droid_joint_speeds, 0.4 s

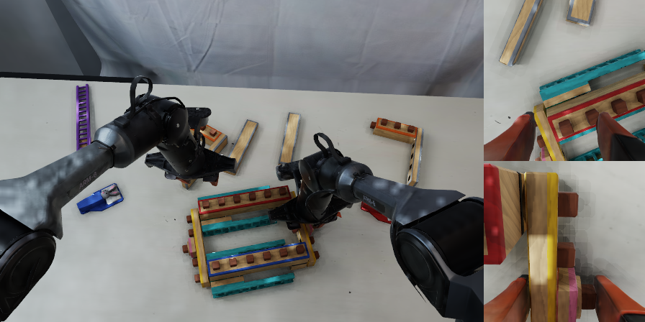R joints 28 118 -71 -1 48 14, 331 -128 23, 2 -2 -100, 25 -97 2, 42. L joints -19 112 -84 -7 57 -18, 368 87 131, 16 -16 -97, -12 -98 14, 44. Camera -7 -9 758, 55 3 -83, 5 -100 0

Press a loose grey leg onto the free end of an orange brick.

[0.00, 0.00, 0.00, 0.00, 0.00, 0.00, 1.00, 0.21, 0.43, -0.05, -0.24, -0.80, 1.11, 0.70]
